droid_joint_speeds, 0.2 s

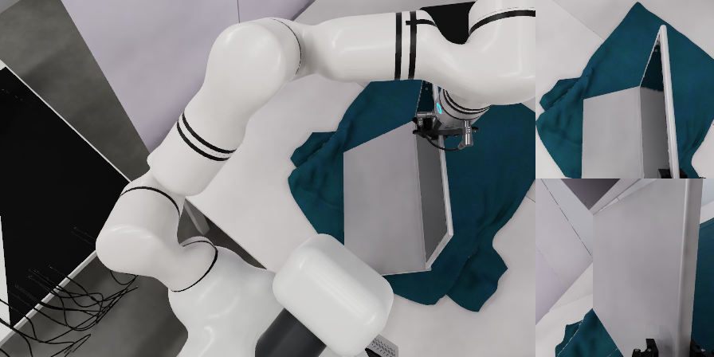R joints -42 126 -141 -69 1 -38 18, 262 -41 95, 90 36 -24, 21 -84 -50, 32. L joints 50 68 -17 47 59 93 -273, 404 23 466, 33 0 -94, 59 -78 21, 8. Camera -17 15 1048, 29 26 -92, 66 -75 0

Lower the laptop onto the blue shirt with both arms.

[-0.01, -0.02, -0.01, -0.06, 0.01, 0.06, -0.01, 1.00, 0.00, -0.01, -0.01, 0.01, 0.01, 0.00, -0.01, 1.00]
